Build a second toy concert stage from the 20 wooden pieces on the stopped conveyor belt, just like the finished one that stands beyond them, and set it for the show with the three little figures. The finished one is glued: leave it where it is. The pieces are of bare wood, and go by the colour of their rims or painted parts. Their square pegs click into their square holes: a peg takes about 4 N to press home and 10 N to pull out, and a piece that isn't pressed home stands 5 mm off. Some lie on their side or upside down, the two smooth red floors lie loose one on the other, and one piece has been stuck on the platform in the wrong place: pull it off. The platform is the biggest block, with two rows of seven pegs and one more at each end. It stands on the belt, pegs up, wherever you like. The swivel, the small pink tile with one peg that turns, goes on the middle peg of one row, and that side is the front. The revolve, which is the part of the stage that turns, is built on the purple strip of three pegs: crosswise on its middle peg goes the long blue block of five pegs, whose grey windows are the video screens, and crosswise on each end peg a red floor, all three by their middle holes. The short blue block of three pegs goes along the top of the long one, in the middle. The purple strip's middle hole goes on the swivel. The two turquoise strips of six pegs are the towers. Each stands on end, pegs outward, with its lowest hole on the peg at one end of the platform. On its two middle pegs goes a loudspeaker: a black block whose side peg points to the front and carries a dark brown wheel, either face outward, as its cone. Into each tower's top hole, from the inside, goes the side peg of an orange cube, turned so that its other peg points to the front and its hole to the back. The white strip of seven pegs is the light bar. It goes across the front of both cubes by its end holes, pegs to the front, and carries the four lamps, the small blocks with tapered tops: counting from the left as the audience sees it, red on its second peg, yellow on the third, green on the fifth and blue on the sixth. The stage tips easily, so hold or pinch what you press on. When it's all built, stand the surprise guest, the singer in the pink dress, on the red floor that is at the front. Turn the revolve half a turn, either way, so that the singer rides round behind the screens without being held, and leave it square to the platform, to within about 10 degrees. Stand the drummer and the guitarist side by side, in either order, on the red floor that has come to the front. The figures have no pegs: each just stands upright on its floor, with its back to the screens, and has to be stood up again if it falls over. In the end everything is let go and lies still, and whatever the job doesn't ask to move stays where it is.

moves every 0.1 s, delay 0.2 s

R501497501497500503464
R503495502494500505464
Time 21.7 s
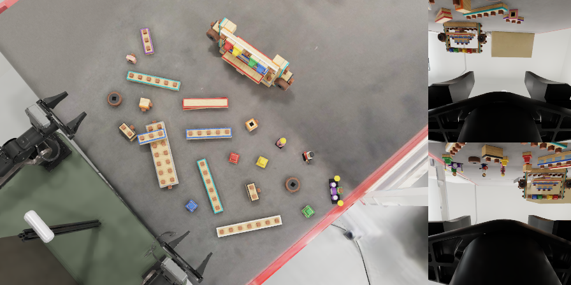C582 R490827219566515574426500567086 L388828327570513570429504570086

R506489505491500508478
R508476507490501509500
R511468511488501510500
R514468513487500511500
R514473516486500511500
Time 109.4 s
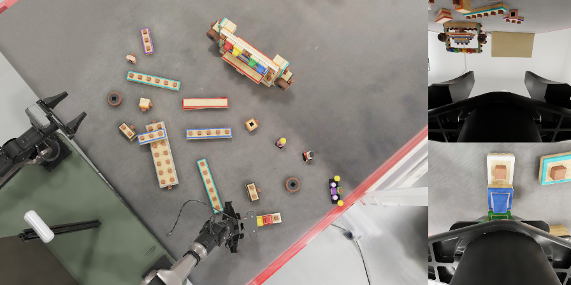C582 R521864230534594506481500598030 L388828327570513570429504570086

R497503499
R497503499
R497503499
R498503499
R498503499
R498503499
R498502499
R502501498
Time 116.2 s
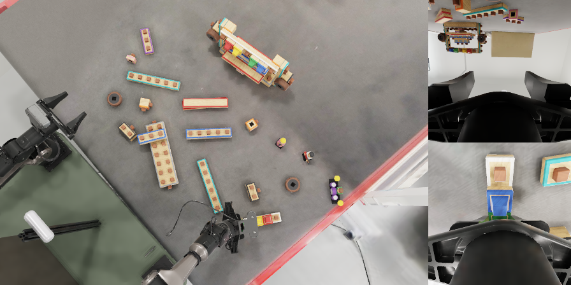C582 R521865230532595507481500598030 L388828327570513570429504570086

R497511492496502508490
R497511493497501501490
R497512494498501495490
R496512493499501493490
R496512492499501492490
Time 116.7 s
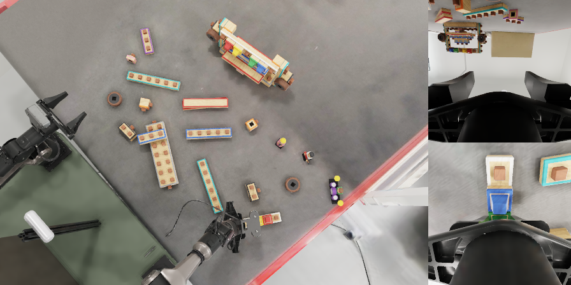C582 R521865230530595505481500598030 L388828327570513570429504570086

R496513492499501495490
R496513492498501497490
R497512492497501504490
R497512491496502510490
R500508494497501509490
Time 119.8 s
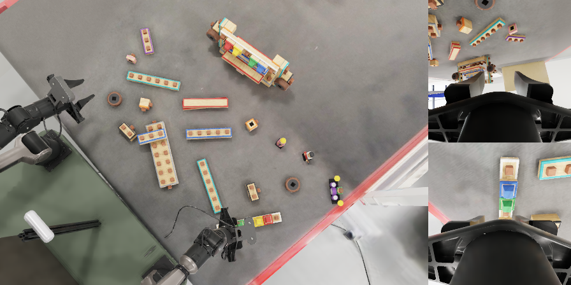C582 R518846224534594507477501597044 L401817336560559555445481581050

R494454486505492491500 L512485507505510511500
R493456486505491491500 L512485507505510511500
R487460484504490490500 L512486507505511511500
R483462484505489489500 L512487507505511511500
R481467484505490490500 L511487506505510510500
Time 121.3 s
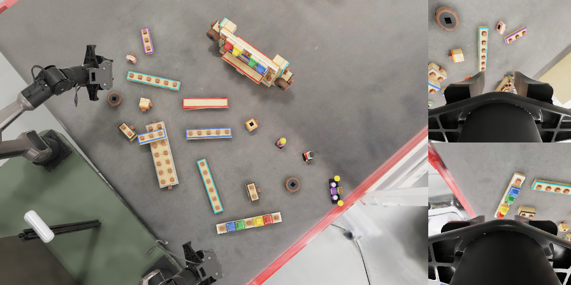C582 R500823207546585526451500587044 L418819353541582540508453588050

R506493506503500497500 L509495516506515516500
R505495504502500498500 L508495516506515516500
R503497502 L507495516507515517500
R501499502 L505495516507515517500
L504495517507515517500
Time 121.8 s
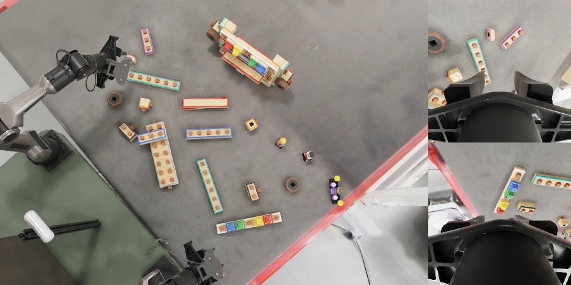C582 R501821208549582528451499587044 L424825362529588537539453580050

L503495518507515516500
L502493517506514516500
L498487510505509511500
L496484507505507509500
L495482506505507508500
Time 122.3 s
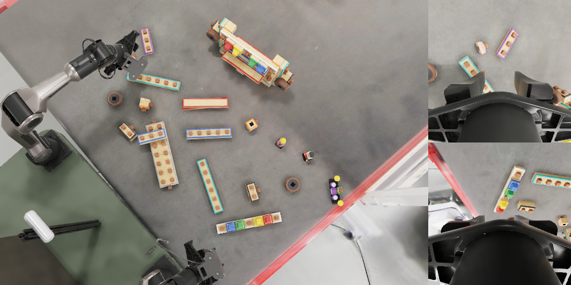C582 R502821208549582528451499587044 L429834372516591537565462566050

L496481506505507508500
L494481505504505507500
L492476501504502504500
L491474500504502503500
L491473500504502503500
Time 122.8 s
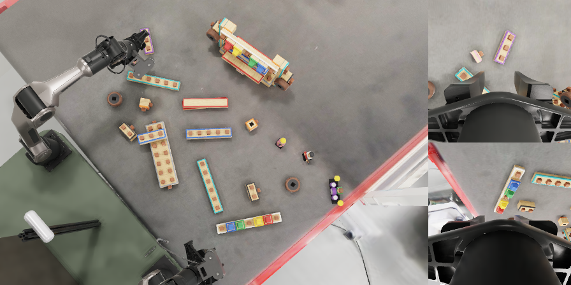C582 R502821208549582528451499587044 L431838376511592538575467558050

L492474501504502504500
L492475501504502504500
L491474501504502504500
L490472499503501503500
L489469497503500502500
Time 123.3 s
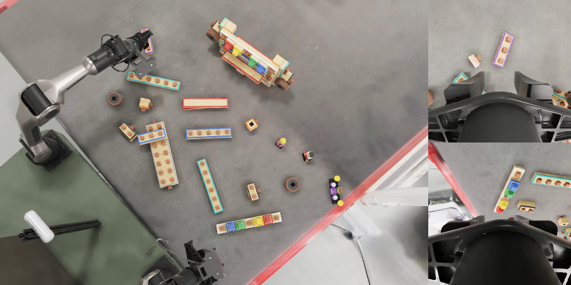C582 R501821208549582528451499587044 L433841378509592539579470553050

L488468496503499501500
L488467495503498500500
L489467495503498500500
L488467495503498500500
L489470495503498500500
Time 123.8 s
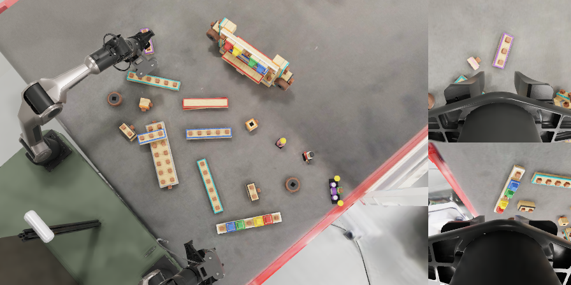C582 R501821208549582528451499587044 L432841379507592539581472552050

L492477496
L495487498
L498495499
hold
hold
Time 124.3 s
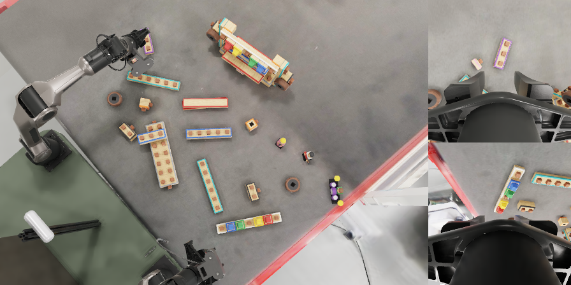C582 R501821208549582528451499587044 L430833378507591541580470552050

hold
hold
L503501507502502502500
L506502513503505505500
L510511521505508510500
L511521526506511514500
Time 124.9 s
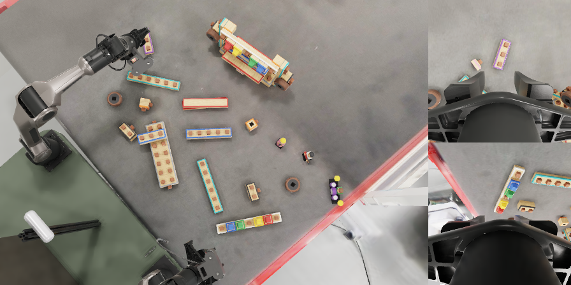C582 R501821208549582528451499587044 L431832380507590543580469551050

L510532526505513517500
L508538524504514518500
L505529517503511513500
L504530514502511512500
L505533513502512512500
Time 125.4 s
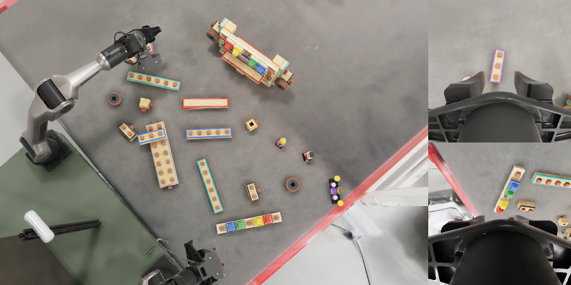C582 R501821208549582528451499587044 L434844388496588547592485537050

L504531512502511512500
L501532511502508509500
L499528511501506506500
L498525510501505505500
L496519507500503504500
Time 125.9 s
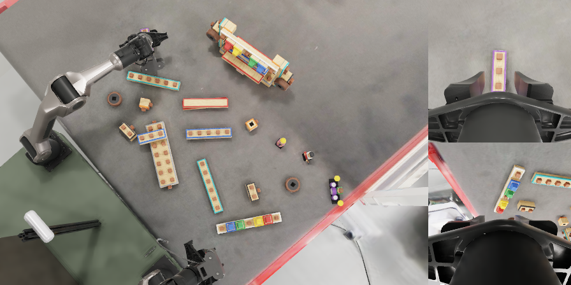C582 R501821208549582528451499587044 L436856392491587549597495526050

L494517506500502504500
L494515505500501503500
L493515506
L492514506
L492511504
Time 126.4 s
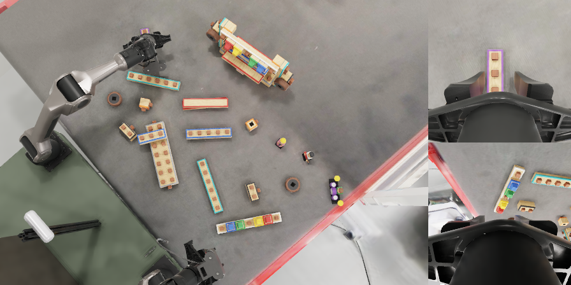C582 R501821208549582528451499587044 L437863394491587549597497523050

L493509504
L493509504
L493510504
L493510504
L493507503
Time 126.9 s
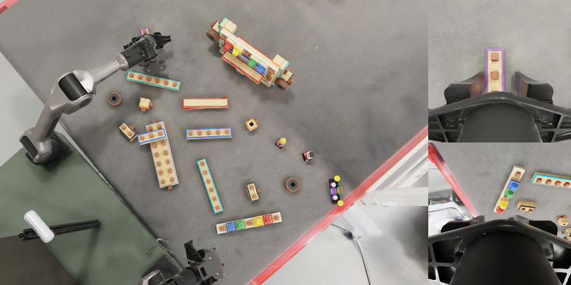C582 R501821208549582528451499587044 L437866395491587549597497523050

L493505502
L493503502
L493503502
L494502502
L496501501
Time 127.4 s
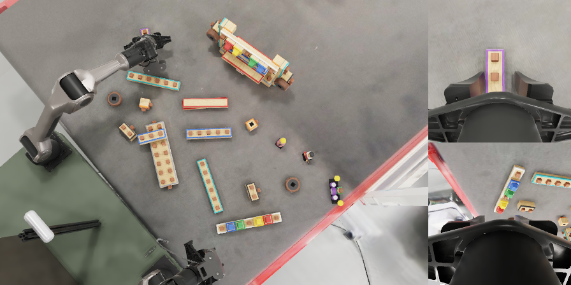C582 R501821208549582528451499587044 L436868396490586549597498523050

L498500500
hold
hold
hold
L500501500
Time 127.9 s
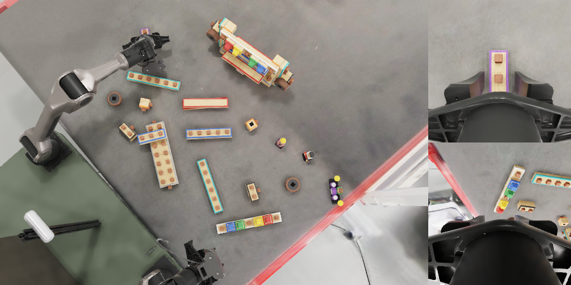C582 R501821208549582528451499587044 L435868396489586549597499523050

L500504500
L500505500
L500505500
L500505500
L500507500
L500507500
L500508499
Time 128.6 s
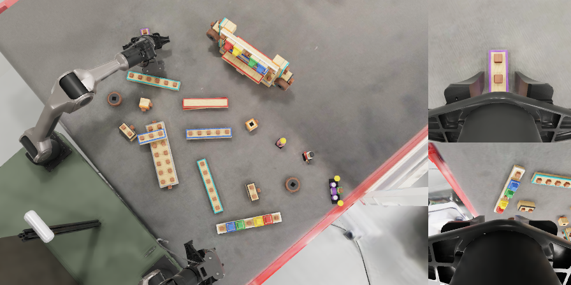C582 R501821208549582528451499587044 L435869396490586550597499522050

L500509498
L501510498
L500511497
L500512497
L500500500500500500500
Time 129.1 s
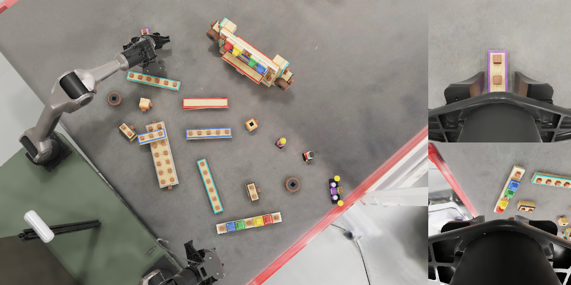C582 R501821208549582528451499587044 L435869396490586551597498523050

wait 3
L501499497
L500496495498501501500
L500496495
L499496496
L500496497
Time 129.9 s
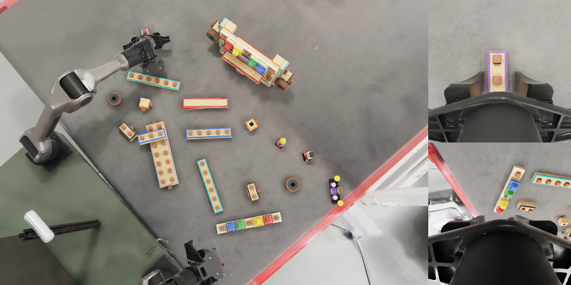C582 R501821208549582528451499587044 L435869396491586550598498521050

L500497498
L500496498
L500496498
L500497498
L500497499
L501497500
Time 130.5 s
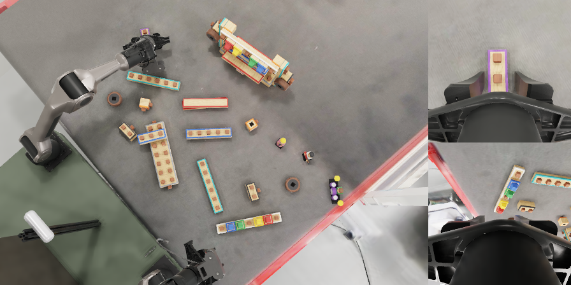C582 R501821208549582528451499587044 L435869396490586549598499522050

L501497500
L501498500
L501499501
hold
hold
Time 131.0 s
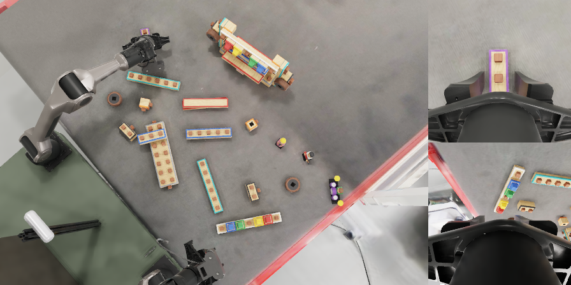C582 R501821208549582528451499587044 L435868396490586549598499522050

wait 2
L501500500500500500468
L501500500500500500468
L500501500500500500482
L500501499500500500487
L500501499500500500488
L500501499500500500488
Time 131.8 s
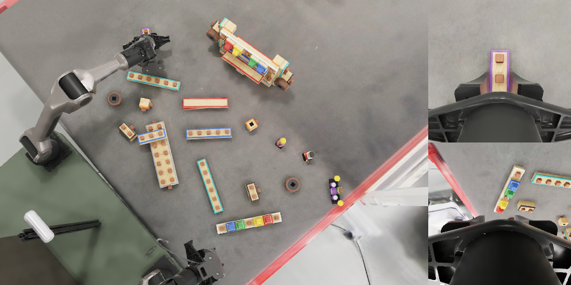C582 R501821208549582528451499587044 L435868396491586550598498522031

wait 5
L499494499
L500486499
L492477498500498500490
L483470497500495500490
L472472494500492500490
L462480491500489501490
L457487490499487501490
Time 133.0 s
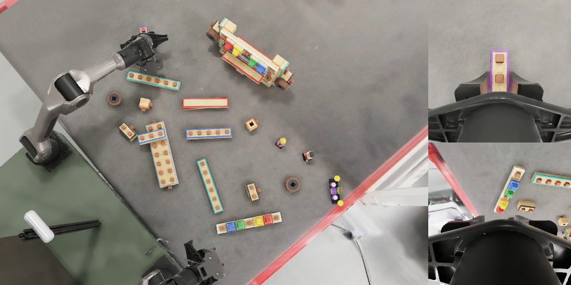C582 R501821208549582528451499587044 L433860394490586550597497525031

L455492489499487501490
L454495488500487501490
L455497487500487501490
L457500486500488501490
L458503484500489501490
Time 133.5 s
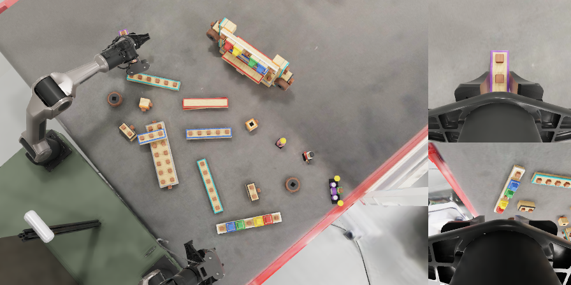C582 R501821208549582528451499587044 L415855387481586546591498542031

L458506483500489502490
L459510482500489502490
L460513482499489502490
L460515480499489502490
L461518479499489502490
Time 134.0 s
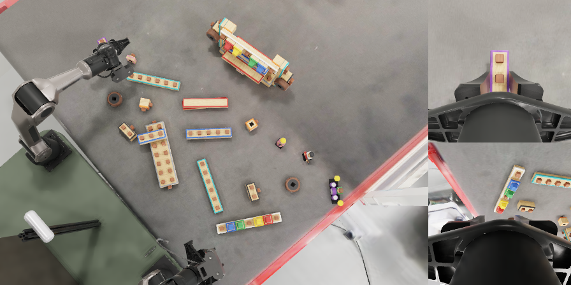C582 R501821208549582528451499587044 L399854379474586544583497555031

L462520479498490502490
L466519481498491502490
L472521484498493503490
L477521487498494503490
L481521489497495504490
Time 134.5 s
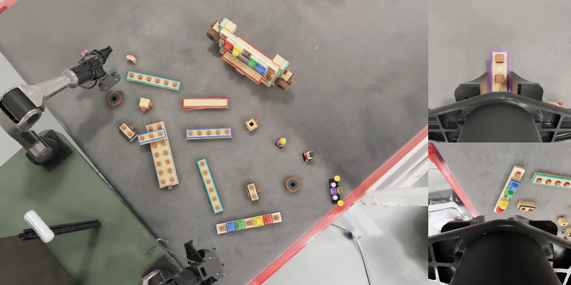C582 R501821208549582528451499587044 L386858370470586541576496565031

L486517493497497504490
L489518496497498504490
L491519497497499504490
L491520497497498504490
L491521496496498504490
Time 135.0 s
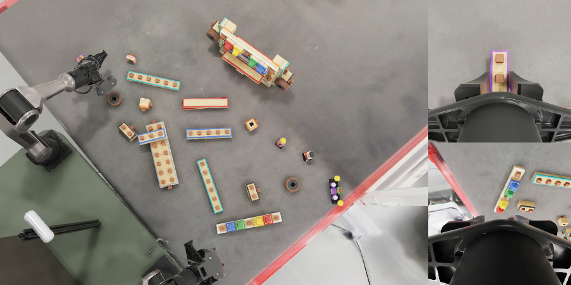C582 R501821208549582528451499587044 L384861368470586540574494567031

L491520496496499505490
L491521496496499505490
L491521496496499505490
L491522496496499505490
L492519496496499506490
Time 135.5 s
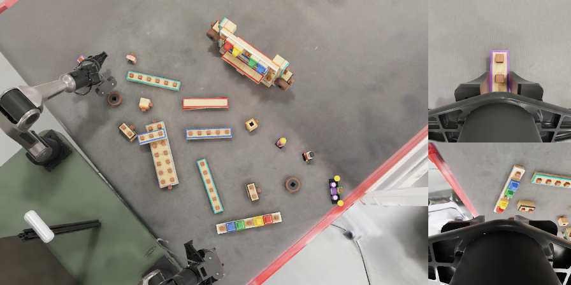C582 R501821208549582528451499587044 L383864368470586541573493568031

L491517496495499506490
L491515496495499505490
L491514496496499505490
L492514496496499505490
L491514496495499505490
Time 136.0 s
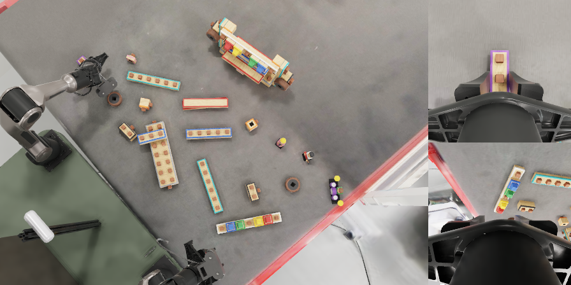C582 R501821208549582528451499587044 L383865368470586541573493568031

L492511497496499505490
L494506497498499504490
L496503498
L497500499
L497500499
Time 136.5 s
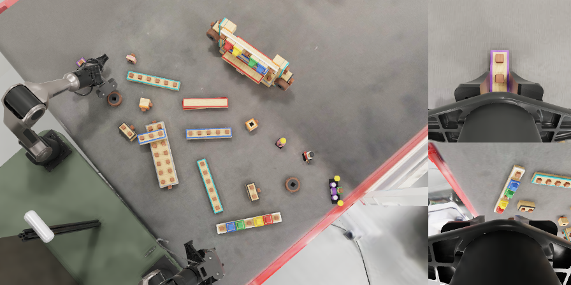C582 R501821208549582528451499587044 L382868367467587538573498568031

L498500499
hold
hold
hold
hold
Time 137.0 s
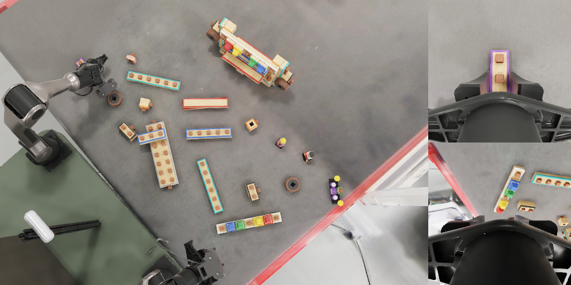C582 R501821208549582528451499587044 L381868367466586537572499569031

L500500500500500500515
L501500499500501500515
L501500499500501500510
hold
L503492498
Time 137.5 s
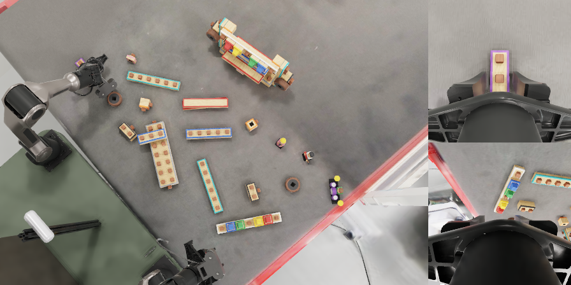C582 R501821208549582528451499587044 L381868367465586537573499569045

L505484497
L509471494500500499500
L513460493500499498500
L527465493499495493500
L538475493498492490500
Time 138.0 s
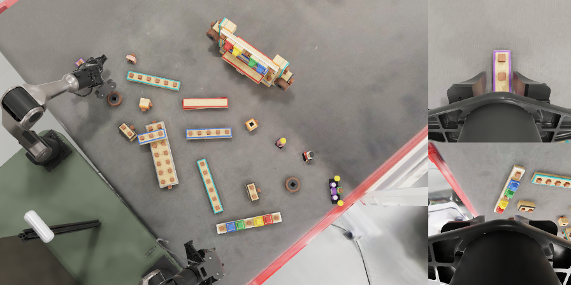C582 R501821208549582528451499587044 L382862365464586537572501569045

L543484493497491488500
L545489492497491487500
L546493491496490486500
L548494491496490486500
L536496494497493489500
